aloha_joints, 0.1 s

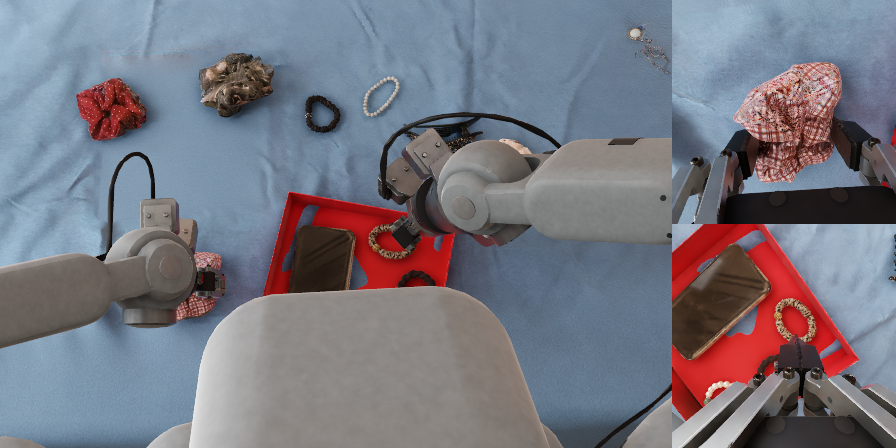R joints 23 49 -93 105 109 -32 28, 426 -94 92, 20 18 -96, 64 -77 -1, 0. L joints 3 -39 74 -105 -120 14 -52, 382 196 16, 21 -1 -98, -3 -100 0, 57. Camera -36 14 1327, 36 -1 -93, -4 -100 0
[0.059, -0.685, 1.299, -1.827, -2.093, 0.249, -0.915, 0.57, 0.405, 0.847, -1.623, 1.830, 1.899, -0.555, 0.492, 0.00]

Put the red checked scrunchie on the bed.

[0.059, -0.686, 1.299, -1.827, -2.092, 0.248, -0.915, 0.17, 0.407, 0.845, -1.627, 1.826, 1.897, -0.555, 0.490, 0.00]
